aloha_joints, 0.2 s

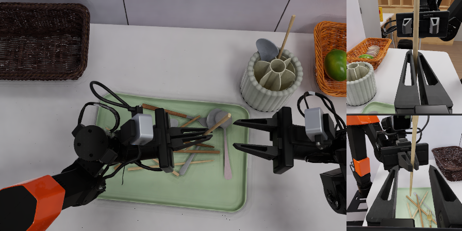R joints 19 94 -40 -75 67 21, 262 -76 300, 5 99 13, 100 -4 -7, 36. L joints -40 102 -43 -75 -43 -8, 264 -21 281, 13 -98 18, -99 -14 0, 4. Camera 71 27 925, 33 2 -94, 5 -100 0
[-0.690, 1.773, -0.756, -1.312, -0.753, -0.146, 0.05, 0.329, 1.632, -0.704, -1.302, 1.173, 0.358, 0.37]

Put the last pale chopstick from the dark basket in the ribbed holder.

[-0.690, 1.773, -0.756, -1.312, -0.753, -0.146, 0.00, 0.406, 1.646, -0.758, -1.204, 1.099, 0.297, 0.36]
